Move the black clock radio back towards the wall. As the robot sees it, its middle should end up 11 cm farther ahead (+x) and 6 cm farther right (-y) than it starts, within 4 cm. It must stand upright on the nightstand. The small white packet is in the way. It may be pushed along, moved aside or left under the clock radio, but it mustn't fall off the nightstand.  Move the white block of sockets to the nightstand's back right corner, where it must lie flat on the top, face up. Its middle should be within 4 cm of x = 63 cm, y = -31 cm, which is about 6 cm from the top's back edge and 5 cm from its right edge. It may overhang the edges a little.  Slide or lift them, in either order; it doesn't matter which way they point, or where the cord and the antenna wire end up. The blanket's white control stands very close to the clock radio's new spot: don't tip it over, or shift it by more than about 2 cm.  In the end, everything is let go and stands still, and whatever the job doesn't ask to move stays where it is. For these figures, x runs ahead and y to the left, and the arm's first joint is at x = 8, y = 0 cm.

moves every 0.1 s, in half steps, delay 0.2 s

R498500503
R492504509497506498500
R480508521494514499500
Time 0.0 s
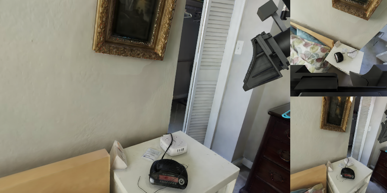C520 R567531358432564536547500588073

R467518534489524495500
R458538549484534492500
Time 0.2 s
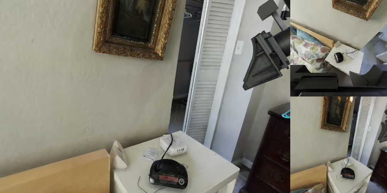C520 R566530359432563537547500588073

R451552561480544490500
R445560572480552490500
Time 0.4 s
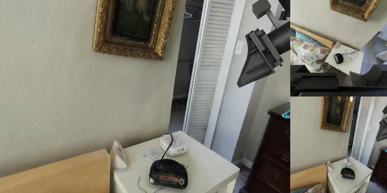C520 R561532363436566539554502584073

R441568581479560492500
R440580590481568493500
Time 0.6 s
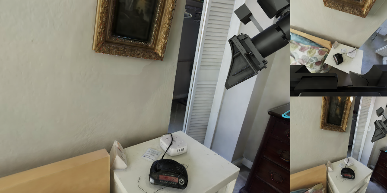C520 R557535366440568542561504579073

R442596596483574494500
R442612598485576493500
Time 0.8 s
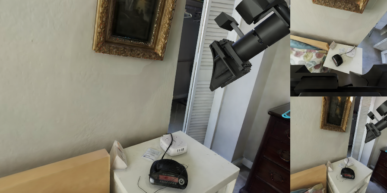C520 R551540373448571547571506570073

R446626600489578495500
R453638600493580496500
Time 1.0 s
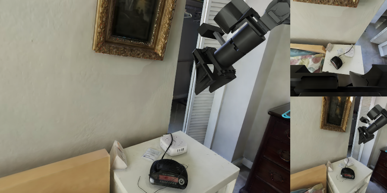C520 R543549381460575553584507553073

R461646598497580498500
R470652594501578498500
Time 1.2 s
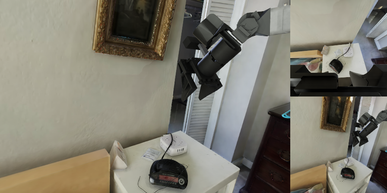C520 R539557387468576557591507542073

R482658587505574499500
R493658580508570498500
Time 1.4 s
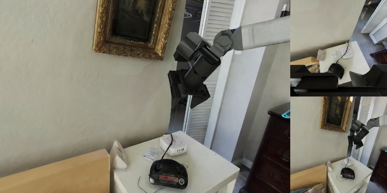C520 R535568394479576561597507525073

R505658573510566499500
R511650566512562500500
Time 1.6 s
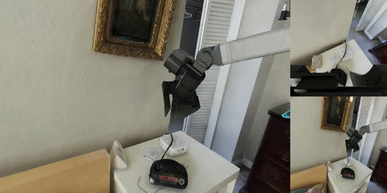C520 R532580399490575565599506509073

R519640556514556499500
R525624548514548499500
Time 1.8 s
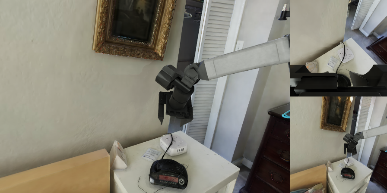C520 R531593405501573568600506492073

R527608536513540498500
R527586528510532499500
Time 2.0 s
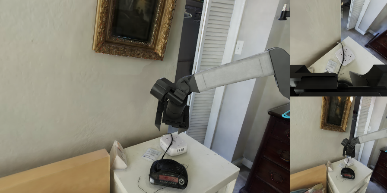C520 R531600407506571570599507484073

R527564521508524498500
R524546515505516496500
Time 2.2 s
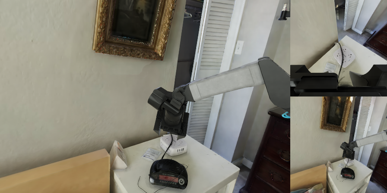C520 R532606409511569571597508477073

R522536511502512497500
R521534508500508496500
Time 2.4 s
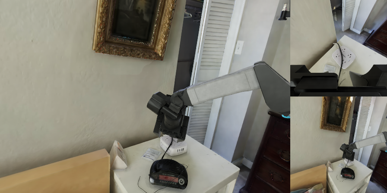C520 R532607410513568572596509474073

R524538503499508495500
R526538504498506492500
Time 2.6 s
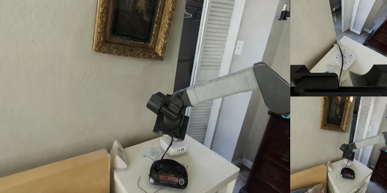C520 R532607411513568573596510473073

R524538503498506492500
R522536502497506493500
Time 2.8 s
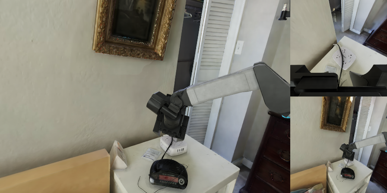C520 R532607411513567573596510473073

R516526500498504496500
R505508499
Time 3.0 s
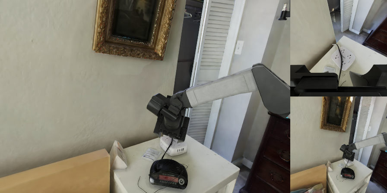C520 R534611411516568572595508471073

R501498498
hold
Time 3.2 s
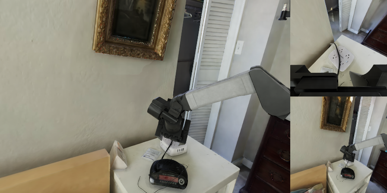C520 R535612411517568571595507470073

hold
R503512499499500497500
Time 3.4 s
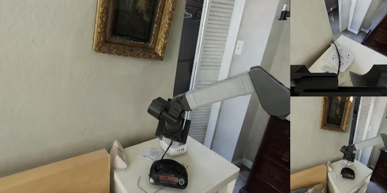C520 R535612411518568572595507470073

R505526499
R509542501499500495500
R513558501497500493500
R518566502496500491500
R516562505496500491500
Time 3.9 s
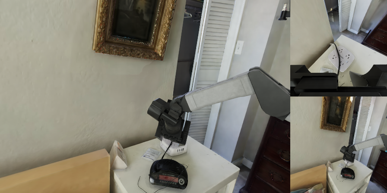C520 R536616411519567571595506470073

R514544520
R511524532
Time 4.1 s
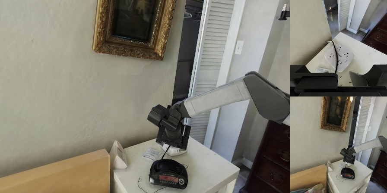C520 R538622411521568570595502469073

R511508544
R512498549
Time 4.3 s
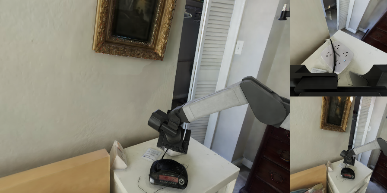C520 R539625412522568570595501469073

R515498549
R521502546
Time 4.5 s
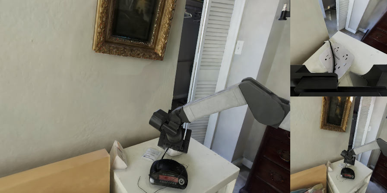C520 R540624417522568570595503468073

R530506547
R535508547497496498500
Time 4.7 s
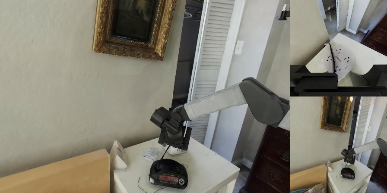C520 R541624419522567571595503468073

R540512546496494495500
R543514541494494494500
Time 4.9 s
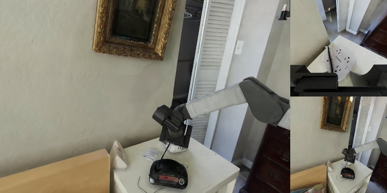C520 R543624424521567572595505468073

R544514539493494493500
R543510538493496493500
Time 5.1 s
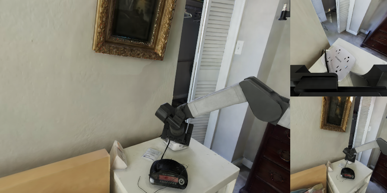C520 R545624428520566572595506468073

R534510528494496494500
R532508529496496495500
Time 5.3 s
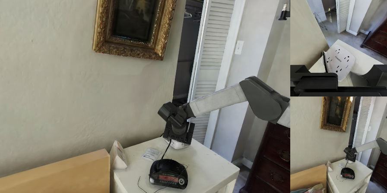C520 R548625430520568571595504469074

R529506529
R531508530
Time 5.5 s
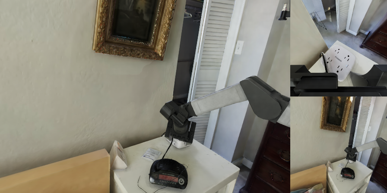C520 R549625432520568571595504469074

R530508528
R530508528
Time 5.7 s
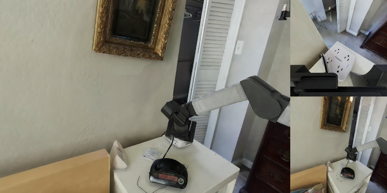C520 R550625433520568571595504470074

R530508528
R528508527
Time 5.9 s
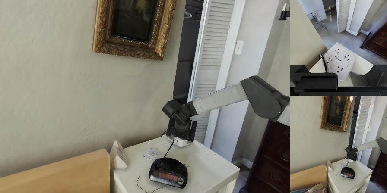C520 R551625434519568570595503470074

R527508528
R525508525
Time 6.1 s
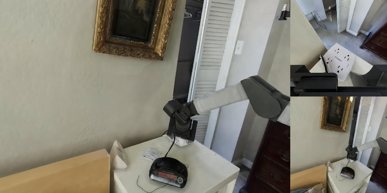C520 R552625435519569570595503470074

R521508522
R519508519
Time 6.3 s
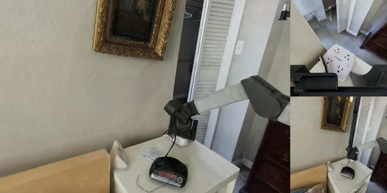C520 R553625436519569570596503471074

R517508518
R517508518
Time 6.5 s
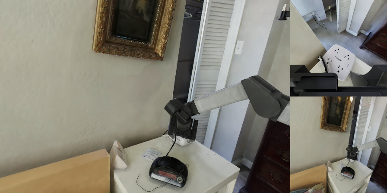C520 R553625436519569570596503471074

R516506517
R517506515
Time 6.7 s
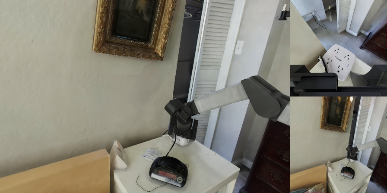C520 R553625437519569570596503471074

R514506511
R512504507
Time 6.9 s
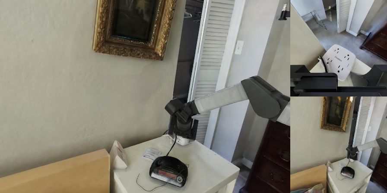C520 R554625437519569570596503471074

R509504505
R506504501
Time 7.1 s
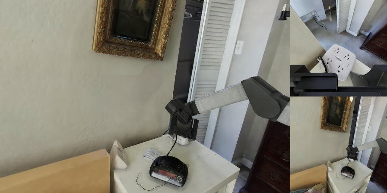C520 R554625438520569570596503471074

R503502499
hold
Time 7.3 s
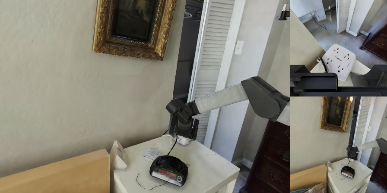C520 R555625439520569570596502471074

hold
hold
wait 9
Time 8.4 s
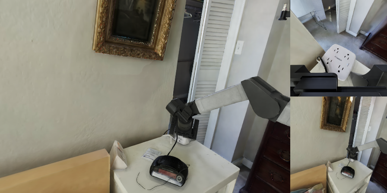C520 R555625439520568570595502470074

hold
R496490491
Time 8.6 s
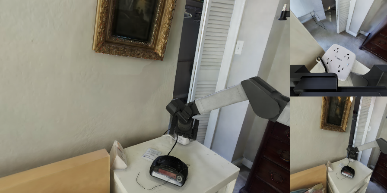C520 R555625439520568570595502470074

R493482481
R491468473
R485450467
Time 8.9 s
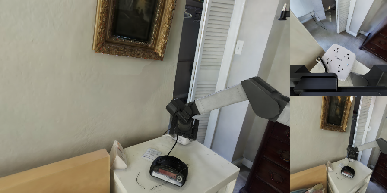C520 R556626438521568570595501470074

R468406464500492507500
R454368460501488510500
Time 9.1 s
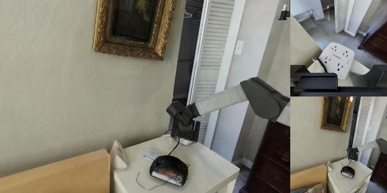C520 R559628436524569568595497469074

R442352441500482512500
R439374454501484514500
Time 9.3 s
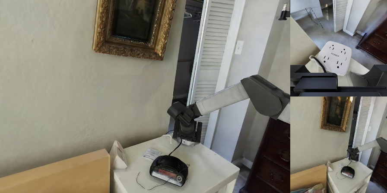C520 R560625433526570567595494469074

R438382436499482513500
R441416420496478514500
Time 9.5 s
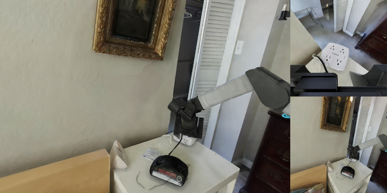C520 R558617430524570567596494472074

R447438399491474511500
R439450397491472515500
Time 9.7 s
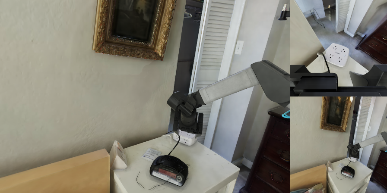C520 R558612426523570567596493474074

R435454395490472517500
R435454395490472517500
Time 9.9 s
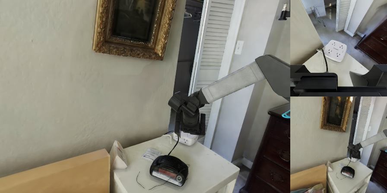C520 R557613417520572566598491480074

R438452399490472517500
R436452398490472517500
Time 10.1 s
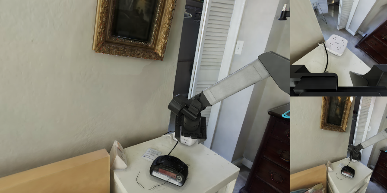C520 R556613411518574565598490484074

R438452394490472517500
R440454395489474519500
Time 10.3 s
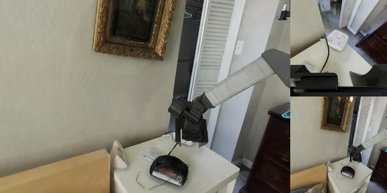C520 R555613404515575564599490489074

R441456393489474519500
R442458392489474519500
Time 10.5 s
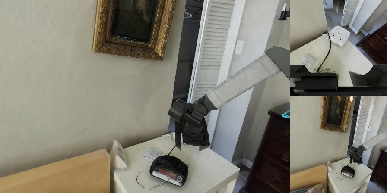C520 R553613397512577563599489495074

R442458392487476518500
R443460390487476518500
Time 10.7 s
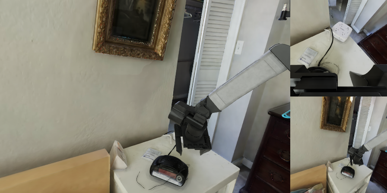C520 R552613389508578562599489502074

R445460391486478519500
R452462395486480519500
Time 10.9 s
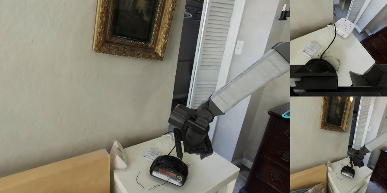C520 R550613384506579561599488506074

R453460420489484519500
R454460430489486519500
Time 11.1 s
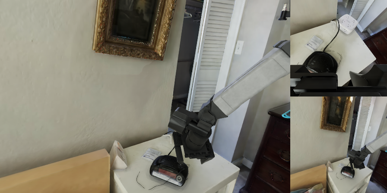C520 R550614377503581559599488511074

R456460433489488519500
R460460436489488519500
